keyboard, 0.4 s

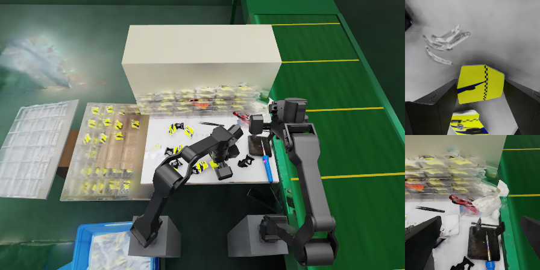R 253 653 441, -3 64 77, 100 1 3, 86. L 74 914 370, -2 100 -2, 30 -1 -95, 46. Camera 933, 1 87 49, 100 -1 0

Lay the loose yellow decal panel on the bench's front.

L> f1 z13
